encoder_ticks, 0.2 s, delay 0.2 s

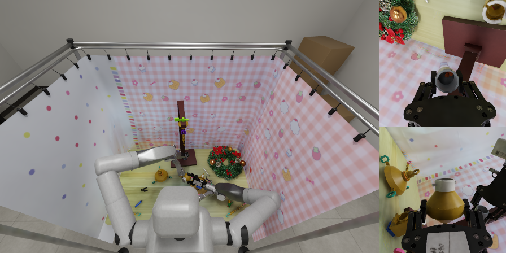R joints 66 56 -118 -102 -23 -20 -49, 360 -24 152, 35 92 16, 24 -25 94, 57. L joints -123 25 122 -101 -1 -6 -39, 487 -5 224, 43 -37 -82, -4 91 -42, 31. Camera -113 -31 1173, 69 0 -72, 0 -100 1
2804,2683,702,891,1785,1819,1492,57,652,2330,3437,901,2041,1978,1606,31

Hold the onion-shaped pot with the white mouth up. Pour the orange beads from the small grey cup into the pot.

2796,2668,707,853,1982,1770,1556,45,652,2330,3437,901,2041,1978,1606,19
